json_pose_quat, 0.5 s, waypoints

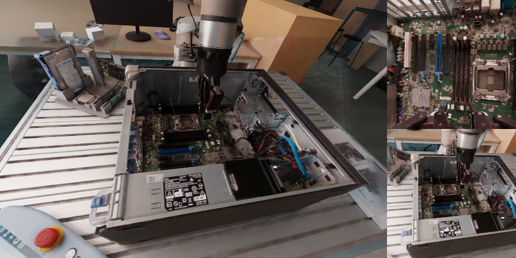R 391 -26 120, 21 -1 -98, -98 -3 -21, 30. Camera 693 -158 410, -63 23 -75, 20 97 13
{"arm": {"position": [0.391, -0.026, 0.120], "rotation": [0.072, -0.712, 0.695, -0.078], "gripper": 0.030}}

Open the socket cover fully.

{"arm": {"position": [0.379, -0.036, 0.118], "rotation": [0.071, -0.712, 0.695, -0.077]}}
